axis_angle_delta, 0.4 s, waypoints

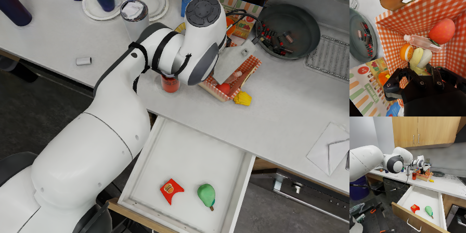R 886 20 39, 35 -4 -93, -92 14 -36, 56. Camera 492 -122 671, 23 18 -96, 64 -77 0

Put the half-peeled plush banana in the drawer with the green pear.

position: -5.9 -2.3 12.6; rotation: 0.38 0.27 -0.88 1.8; gripper: 1.7
